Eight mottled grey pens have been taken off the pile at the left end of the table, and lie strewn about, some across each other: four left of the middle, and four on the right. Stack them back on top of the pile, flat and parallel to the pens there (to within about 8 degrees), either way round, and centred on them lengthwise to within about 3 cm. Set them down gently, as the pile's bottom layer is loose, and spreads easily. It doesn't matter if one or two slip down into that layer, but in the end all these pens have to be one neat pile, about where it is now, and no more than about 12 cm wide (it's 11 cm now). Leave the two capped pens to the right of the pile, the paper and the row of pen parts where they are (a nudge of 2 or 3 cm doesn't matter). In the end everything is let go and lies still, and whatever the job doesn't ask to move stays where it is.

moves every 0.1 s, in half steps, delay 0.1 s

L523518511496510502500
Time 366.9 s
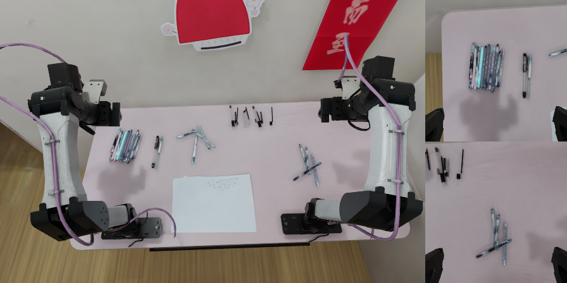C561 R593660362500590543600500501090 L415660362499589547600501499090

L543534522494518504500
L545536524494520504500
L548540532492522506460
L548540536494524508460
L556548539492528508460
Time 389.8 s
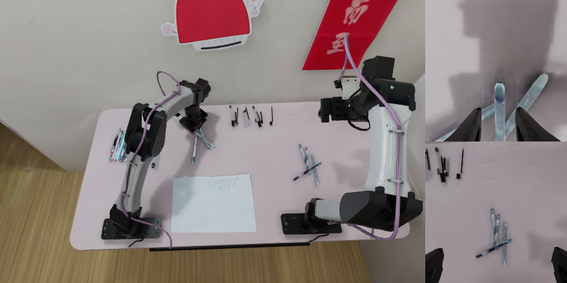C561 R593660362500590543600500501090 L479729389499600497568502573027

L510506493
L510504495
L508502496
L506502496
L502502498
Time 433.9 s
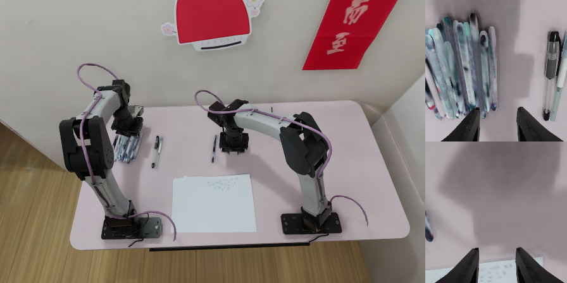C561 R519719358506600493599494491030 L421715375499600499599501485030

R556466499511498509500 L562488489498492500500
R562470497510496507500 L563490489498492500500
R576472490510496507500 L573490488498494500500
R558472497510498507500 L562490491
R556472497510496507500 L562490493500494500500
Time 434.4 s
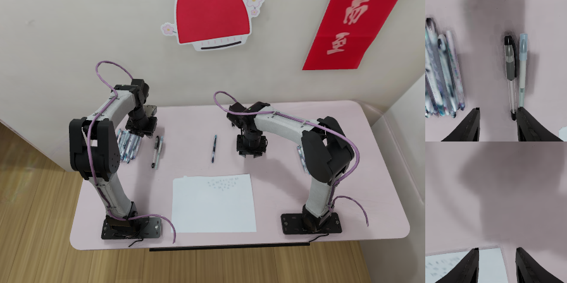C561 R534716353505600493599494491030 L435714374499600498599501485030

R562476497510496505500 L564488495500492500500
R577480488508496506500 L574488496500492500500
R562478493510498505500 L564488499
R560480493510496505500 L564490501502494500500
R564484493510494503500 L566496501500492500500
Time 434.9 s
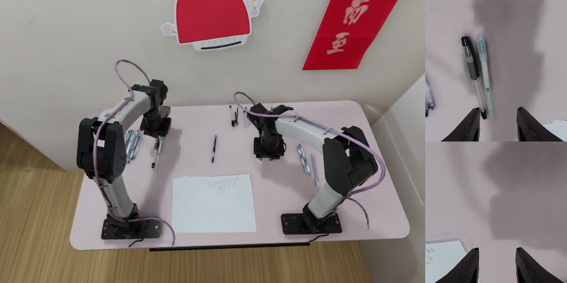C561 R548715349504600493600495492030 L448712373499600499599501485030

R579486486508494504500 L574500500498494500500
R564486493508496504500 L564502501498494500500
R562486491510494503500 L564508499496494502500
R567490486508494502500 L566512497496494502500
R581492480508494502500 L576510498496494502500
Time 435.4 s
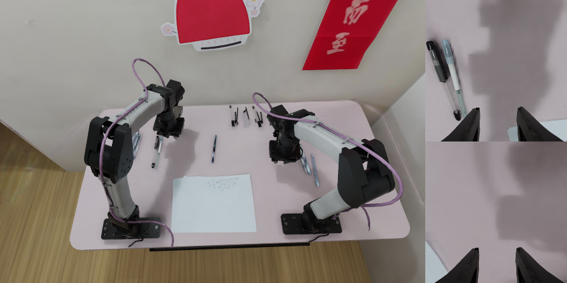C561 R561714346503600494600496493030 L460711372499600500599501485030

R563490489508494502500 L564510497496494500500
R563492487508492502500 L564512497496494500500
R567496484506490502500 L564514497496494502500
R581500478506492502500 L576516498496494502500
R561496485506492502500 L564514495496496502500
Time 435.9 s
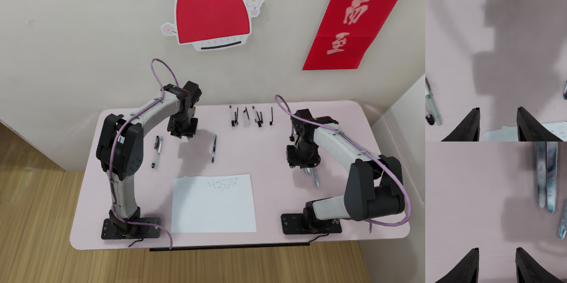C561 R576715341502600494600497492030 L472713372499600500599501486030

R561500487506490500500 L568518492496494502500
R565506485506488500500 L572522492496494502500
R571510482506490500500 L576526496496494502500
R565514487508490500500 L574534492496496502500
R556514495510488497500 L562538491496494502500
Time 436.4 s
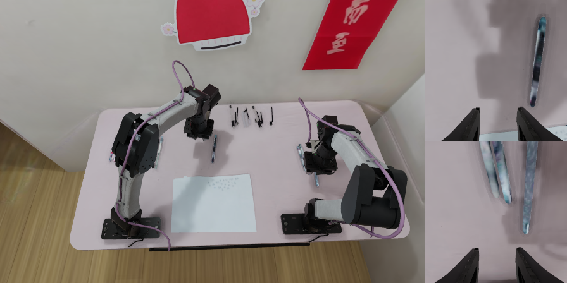C561 R590717336501600492600498492030 L487715372499600500599501485030

R548516500512488497500 L552536493496494502500
R536518504512490497500 L540536500498494502500
R526518509510490497500 L534536502
R519518511510492497500 L526534503
R515516511508496498500 L524530503
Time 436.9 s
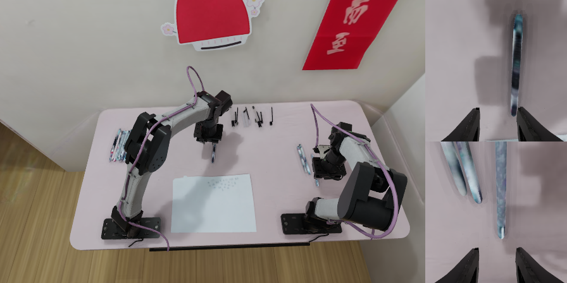C561 R597722333501600493600498497030 L494721370498600499599502487030

R513514509508498498500 L520530503
R511514509508500498500 L516532503
R509516510508500498500 L514534501
R507510510508500500500 L510532499
R507506512508500500500 L508532496
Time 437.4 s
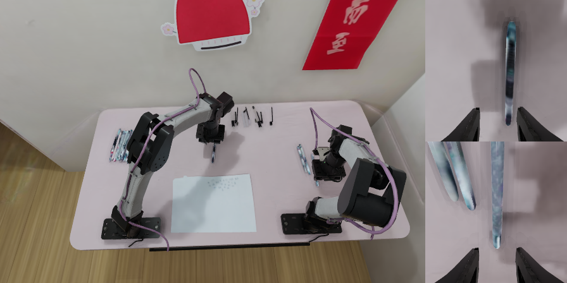C561 R598725333502600494600498499030 L496723371499600500599501487030

R507504512508502500500 L506534494
R505504510506502498500 L506532492
R504504506506502500500 L506530494
R504502508506502500500 L506528494
R502500508506502500500 L506526492
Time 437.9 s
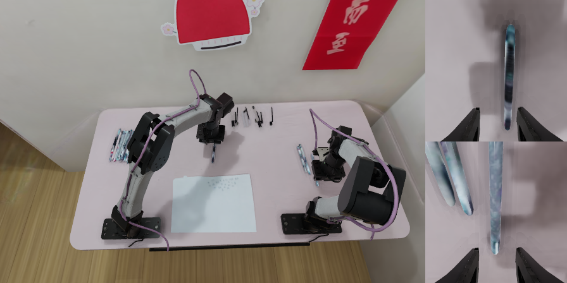C561 R599727334502600495600498499030 L496724372500600501599500488030

R502498508506502500500 L506526492
R502498506506502500500 L506526492
R502498506506502500500 L506524492
R502498506506502500500 L504526492
R502498506506502500500 L504526492
R502498506506502500500 L504524492
R504496506 L504526492
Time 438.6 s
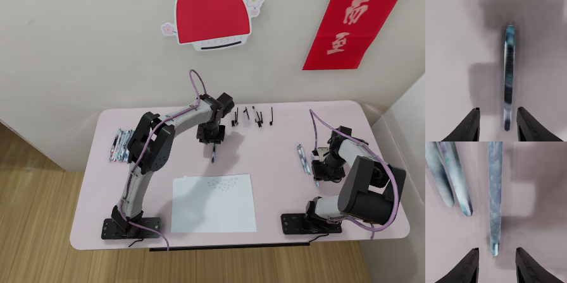C561 R599727334502600495600498499030 L496724372500600501599500488030

R504496506 L504524492
R502496506 L504526492494500504500
R500496506 L504526492
R500496504 L504524492
R500496504 L506522492
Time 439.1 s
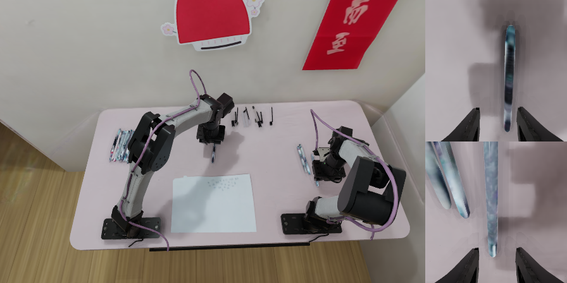C561 R599727334503600496600497498030 L496725372499600500599501488030

R500496504 L506520492
R500496504 L506522492
R500496504 L506520492
R500496504 L506520492
R498496504 L506520492
R498496504 L506520492
R498498502 L506520492
L504518494
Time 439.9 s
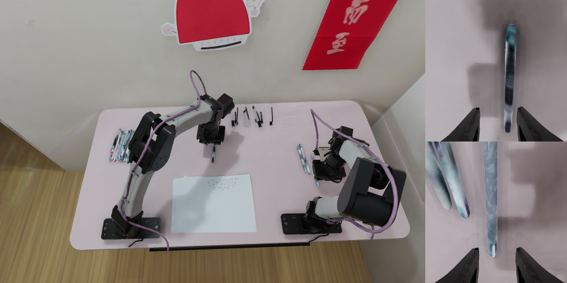C561 R599727334503600497600497498030 L496726371499600500599501487030

L504508496
hold
L502496502
L502496502
L502496502
R496514504 L510512499
R494528504 L518526499
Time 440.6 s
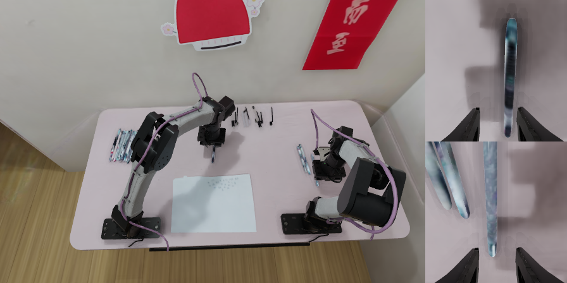C561 R599727334503600497600497498030 L496728370498600498599502487030

R494534504500502502500 L520534499
R494536502 L518534501
R496530506 L512528503
R496530506 L506524506
R496526504500502502487 L504524504504498498493
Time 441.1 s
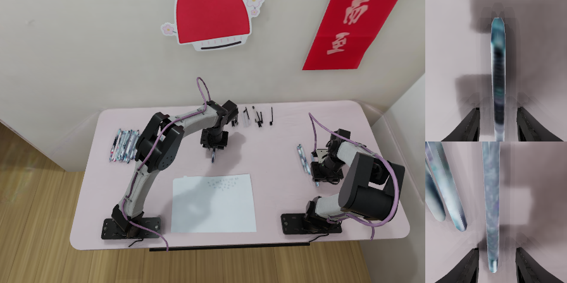C561 R599731334502600497600497498030 L499733370497600498599502487030

R496522502500502502487 L500528500502500498493
R498518500498502500483 L498522498500500500480
R502516500498502498489 L498518498500500500484
R502516496498502498495 L494518498500500502492
R502516496 L494518498
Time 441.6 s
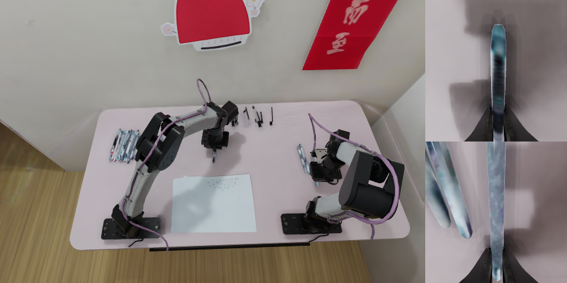C561 R598732335500600499600500498008 L500734370499600499599500487008

R504516496 L492518496
R504516496 L492518496
R504492496 L492490496
R504466496 L492462496
R488440499 L476434499
R474418505 L462410502
R446432509496504496500 L440410505
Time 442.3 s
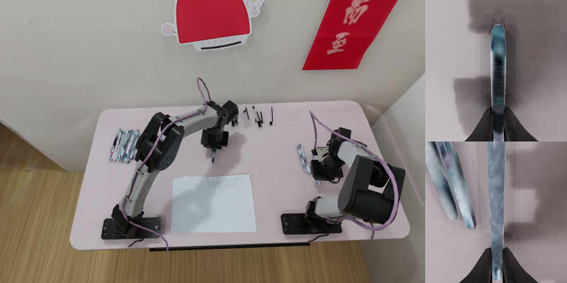C561 R597727336501600501600499499008 L499732369498600497599502487008

R428454502490508499500 L420412510
R422472496488510501500 L408428511
R424478500490516499500 L400450503
R424480510494516498500 L404464501
R421482514496518496500 L406468501
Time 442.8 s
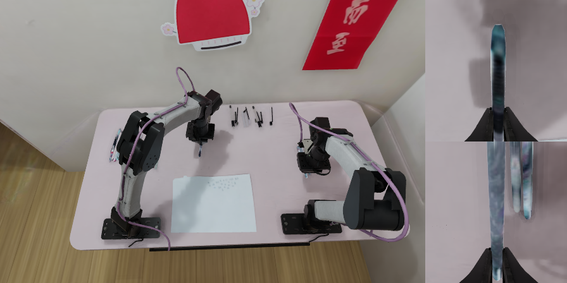C561 R582719339501600500600499503008 L484721371498600497599501490008

R444490511496518496500 L432470504504506500500
R445492513496518496500 L432470506506506498500
R439494515496516496500 L428472506506506498500
R421492520498512496500 L414472502506506498500
R441494519498512496500 L432472510508504498500
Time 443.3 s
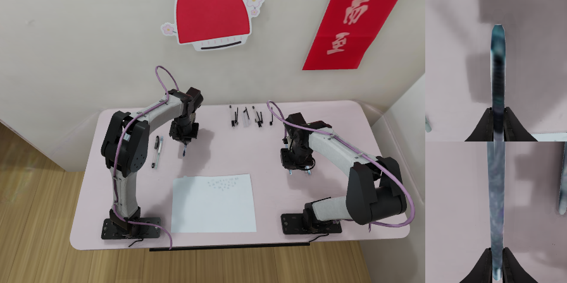C561 R567717342501600498600499500008 L469720371498600495599502490008

R443496519500514496500 L432474510508506498500
R437498519500514496500 L430478510508508498500
R421498522500510496500 L416480506506506500500
R439498519500510498500 L430478508508504498500
R439500521500512498500 L432478510510506497500
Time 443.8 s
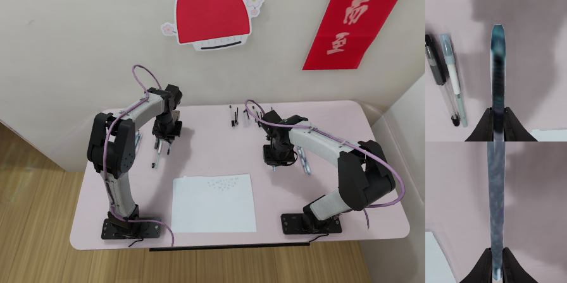C561 R553716345502600498600498499008 L454718372498600494600501491008

R433502520500512498500 L428480508508508500500
R415502524500508498500 L418482506508508500500
R437502517500508498500 L432482508508506500500
R439504517500510498500 L430484506508508500500
R435506517500510496500 L428484508508508500500
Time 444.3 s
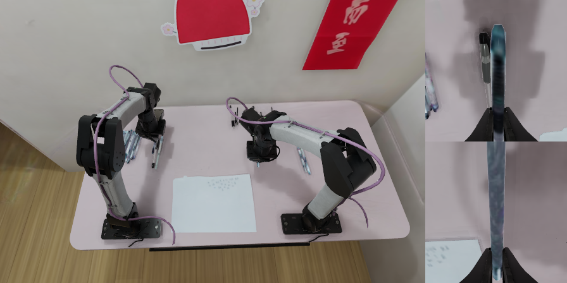C561 R539716349501600498600499496008 L440718373499600494600500492008

R417510522500508496500 L416486506508508500500
R437508517500508496500 L430486506508506500500
R441510515498508496500 L432488504508508502500
R437512513498508494500 L430490506508508502500
R419516518498506494500 L418492506508508502500
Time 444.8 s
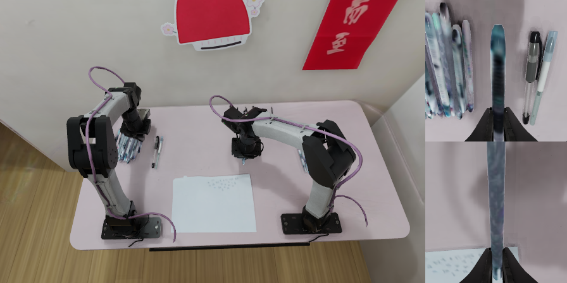C561 R525717352500600498600500494008 L426718374500600494600499492008

R438516511498506494500 L430492506508506502500
R444520509498508494500 L428498508508508502500
R442524511498508492500 L426504510506508502500
R435526513498506494500 L426508510506508502500
R437534511498506494500 L425518512504506502500
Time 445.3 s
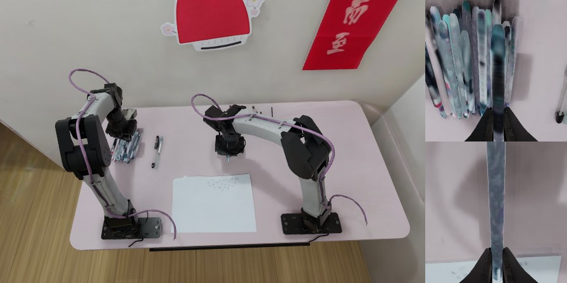C561 R510719356500600498600500493008 L412719373501600496600499492008

R452536506498506492500 L435520515506508502500
R460536506498506492500 L445518517506508504500
R472538501498506492500 L457520516508508504500
R482538499498504492500 L467518516508506504500
R490538499500504494500 L475518515506506504500
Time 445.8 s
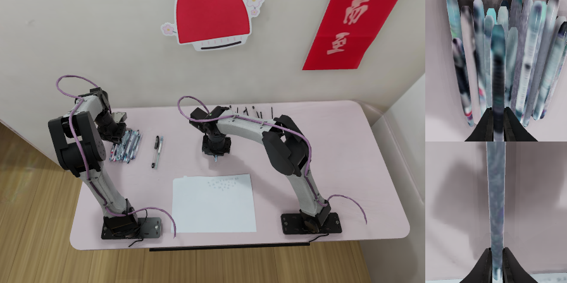C561 R500724358500600498600499491008 L402724374501600496600498491008

R490532503500504494500 L478518509504504502500
R490530503 L484520505
R492532502 L486518505
R492534502 L488520503
R492528502 L490516499
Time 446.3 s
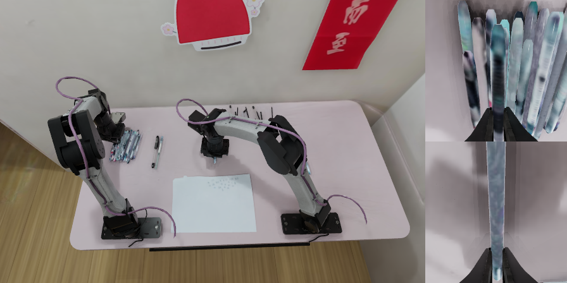C561 R500728358502600497599498490008 L400726376501600498599499490008

R496528500 L492516496
R498528498 L492514496
R498528498 L492512496
R500528498 L492512494
R502528496 L492510494
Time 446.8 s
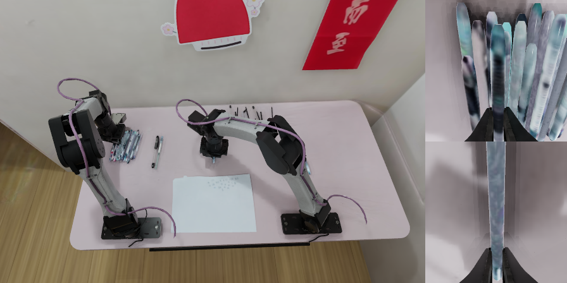C561 R498729359500600498599499490008 L400728376501600498599499489008

R504528496500502494500 L492508494
R504526496 L492508494
R504524494500502494500 L492506494
R504522494500500494500 L492506494
R504522496500500494500 L492506494
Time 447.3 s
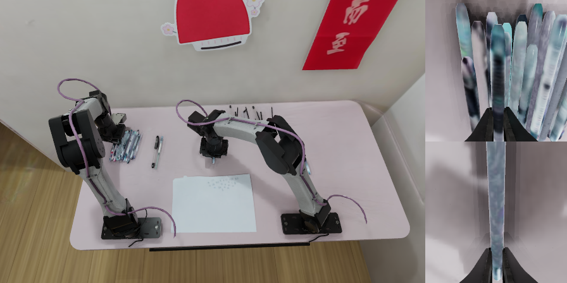C561 R498730359500600498599500490008 L400728376501600498599499489008

R504522494500500494500 L492506494
R504522496500500494500 L492506494
R504522494500500494500 L492506494
R504520494500500494500 L492506494
R504520494498500494500 L494506496
R506520494498500492500 L498504498
R504520494498500494500
R506520494500500492500
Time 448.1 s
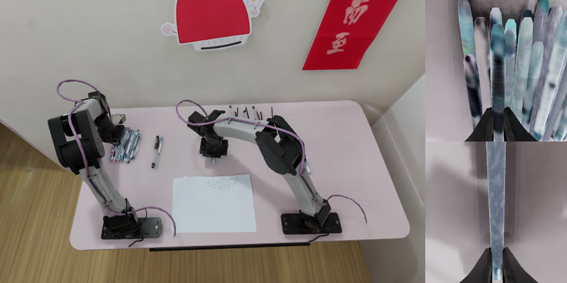C561 R498730359500600498599500490008 L399729375501600498599499489008

R504520494500500494500
R506520494498500494500
R506520496498500494500
R506520496500500492500
R506520496500500492500
R506520496498500494500
R506520496498500494500
R506520496500500494500
R506520496500502492500
R506520496500502492500
R506520496498500494500
R504520496498500494500
R506520494498500492500
R506520496500500492507 L500500500500500500507
R506520496500500492507 L500500500500500500507
R506520496498500494505 L500500500500500500505
R506520494498500494500
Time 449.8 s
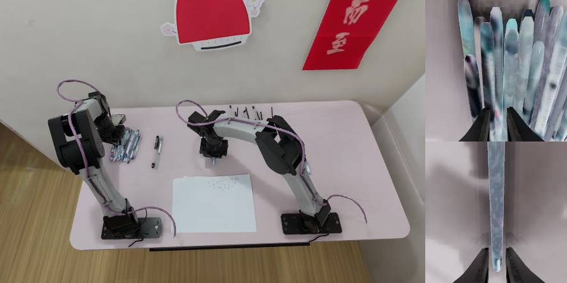C561 R498730359500600498599500490014 L399729375500600498599499489013

R506520494498500494500
R506520496500500492500
R506496496500500492500 L500476500
R506472496500500494500 L500452500
R522446493500498494500 L516426499
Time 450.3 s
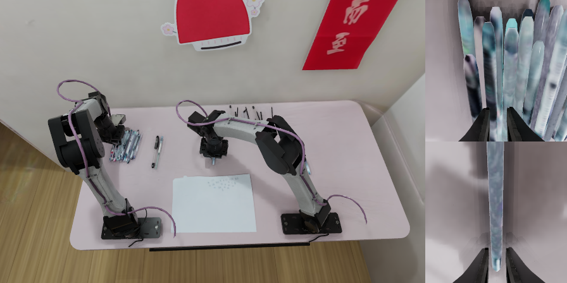C561 R498730359501600498599499490014 L399729375501600497599499489013

R536426490 L534404502
R561424487502496496509 L558408499504498502517
R581436482502494496508 L580422496504498502517
R597458481500492494500 L588440491502496500509
R597478483500492492500 L588456489502492500500
